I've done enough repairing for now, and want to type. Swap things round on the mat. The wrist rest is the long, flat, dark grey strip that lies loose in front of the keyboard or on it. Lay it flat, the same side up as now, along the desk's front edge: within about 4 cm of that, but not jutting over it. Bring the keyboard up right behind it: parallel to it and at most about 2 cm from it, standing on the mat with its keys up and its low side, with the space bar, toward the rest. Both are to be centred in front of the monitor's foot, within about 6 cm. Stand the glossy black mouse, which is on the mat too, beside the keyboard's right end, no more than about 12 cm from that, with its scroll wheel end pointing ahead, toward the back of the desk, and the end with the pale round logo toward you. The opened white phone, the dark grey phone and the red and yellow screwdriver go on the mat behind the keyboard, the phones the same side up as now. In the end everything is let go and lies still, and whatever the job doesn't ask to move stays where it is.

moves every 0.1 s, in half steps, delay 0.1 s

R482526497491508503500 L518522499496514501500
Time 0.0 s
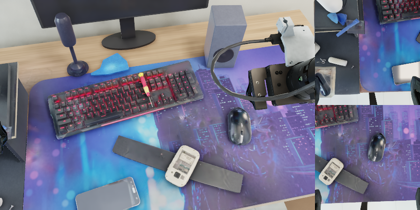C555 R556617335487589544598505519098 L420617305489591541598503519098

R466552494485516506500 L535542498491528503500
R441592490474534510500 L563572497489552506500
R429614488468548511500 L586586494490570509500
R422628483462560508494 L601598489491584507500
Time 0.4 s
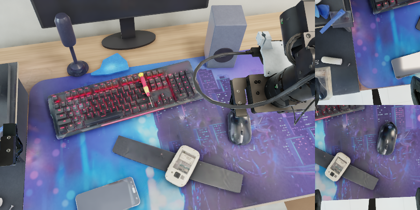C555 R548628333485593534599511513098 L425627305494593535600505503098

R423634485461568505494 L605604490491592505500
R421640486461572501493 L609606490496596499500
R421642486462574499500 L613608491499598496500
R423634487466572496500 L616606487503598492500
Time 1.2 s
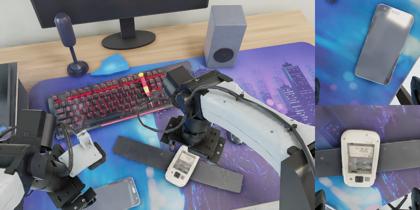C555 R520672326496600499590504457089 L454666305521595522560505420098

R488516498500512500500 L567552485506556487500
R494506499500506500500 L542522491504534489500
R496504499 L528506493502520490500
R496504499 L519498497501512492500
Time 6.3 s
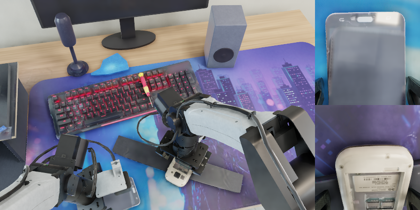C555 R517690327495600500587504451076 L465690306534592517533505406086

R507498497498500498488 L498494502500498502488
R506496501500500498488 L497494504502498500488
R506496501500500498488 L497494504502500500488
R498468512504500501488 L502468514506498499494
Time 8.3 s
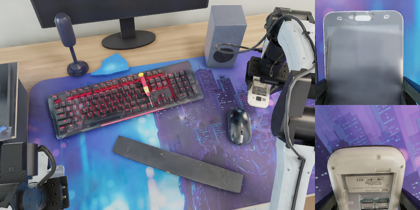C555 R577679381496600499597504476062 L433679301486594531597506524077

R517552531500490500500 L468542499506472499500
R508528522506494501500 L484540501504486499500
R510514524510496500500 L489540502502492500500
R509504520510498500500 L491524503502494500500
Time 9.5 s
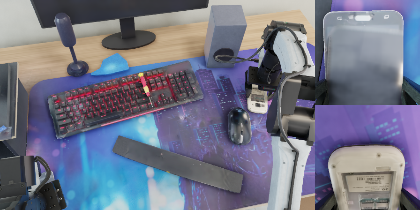C555 R580692384495600495598504481062 L428688301482593533592504539077

R501494504
R500494502
R500494502
R500494502
R500494502
R500494502
R500494502
R500494502
R500494502
R500494502
R500494502502500500522 L500498500500500500522
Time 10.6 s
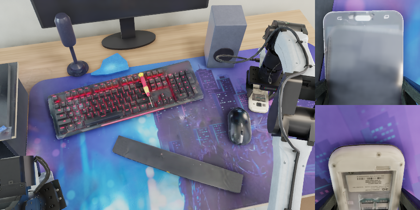C555 R580692385496600496598504481062 L428688301481593533592504540077

R500494502502500500522 L500498500500500500522
R498494500500500500512 L500498500500500500512
R494494499
R496464511506500499500 L498468512506500501500
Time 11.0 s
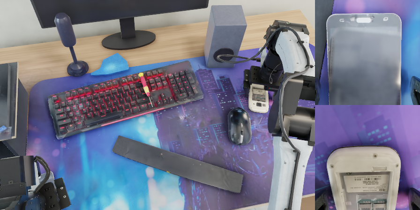C555 R581692385496600497598504481083 L428688301481593533592504540097

R498434524513500498500 L496438524510500502500
R493382519527500495500 L526416537505520509500
R485352504538498492500 L557404548499542516500
R450394439517494497500 L595432549486570524500
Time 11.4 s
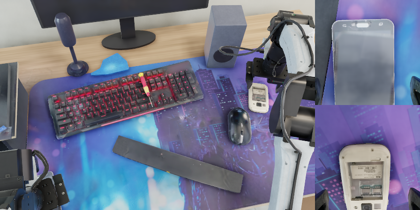C555 R581681387497600505598504482083 L430681302481593531593506536097

R422448389496490499500 L616460548481586529500
R399512365477486502506 L622484545475596530495
R398546363471488503506 L621492539473598530495
R423540393477492502500 L621490541475602526495
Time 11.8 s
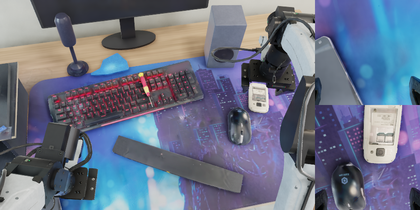C555 R570670370497600506599504488087 L447675308483595526598520491094

R446522422486496502500 L625490540476606522500
R472508465 L627492538477610518500
R484506485 L632494537475612516500
R489508494 L634496535474614512494
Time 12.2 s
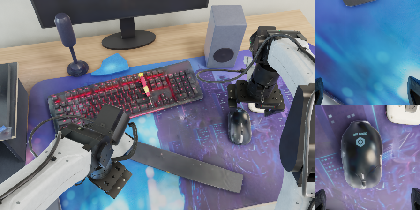C555 R563673357496600498600504492088 L464674316483597520576526440091

R489510496 L638496534475616506494
R490508496 L641498530475618502495
R492506499 L644498527474620498500
R496504499 L640500522477616494500
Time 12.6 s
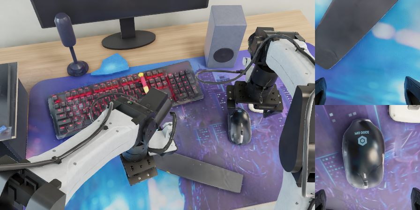C555 R562673357496600497600504492088 L483673325486598514530518406084

R498504500 L636502521477612492500
L611502513481594491500
L590502505484576489500
L558500496490550490500
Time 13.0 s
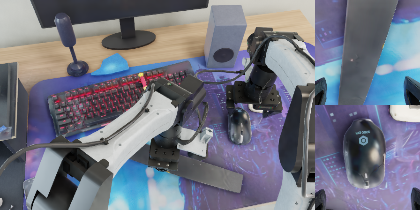C555 R561673357496600497600504491088 L501674332492599509482507402084

L540500493493530491500
L529500487493518493500
L525500486493512495500
L524502488493510495500
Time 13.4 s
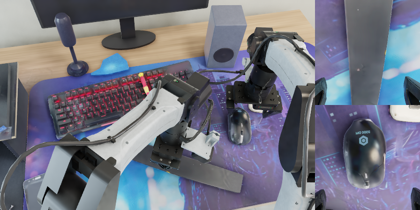C555 R561673357496600497600504491088 L504674334495600508469506405084

L524504488493510495500
L520504489495508495500
L512502492496504497500
L505500497
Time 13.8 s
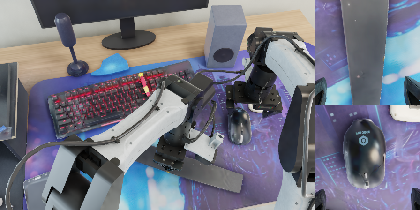C555 R561673357496600497600504491088 L507674333497600506465504406084

hold
hold
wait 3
R496528510 L500526500
R493554519498498500500 L500552500
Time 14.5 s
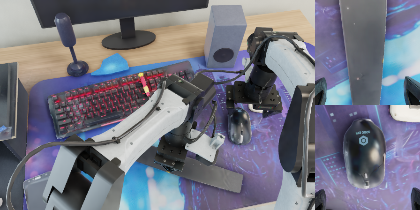C555 R561674357496600498600504491089 L507674332498600505465504406084

R494574511 L495568495
R496582499492498501500 L488570486493500505500
R501572494 L490558488495500505500
R501562496 L491546490
